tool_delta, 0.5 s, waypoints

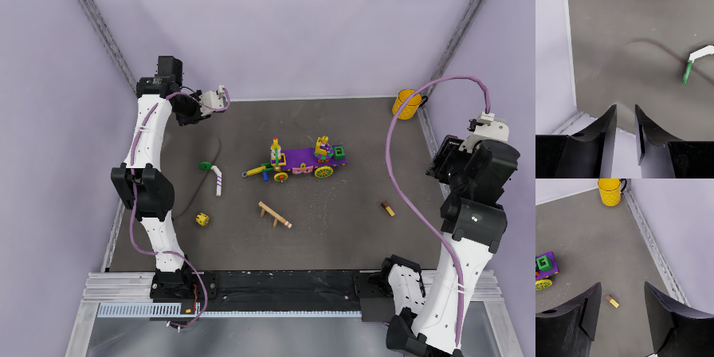R 400 609 383, 32 39 86, 94 0 -34, 48. L -258 728 635, 32 85 42, 14 39 -91, 18. Camera 954, -4 87 49, 100 4 0

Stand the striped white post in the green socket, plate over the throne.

R500500500500500500501 L451583571456505500501
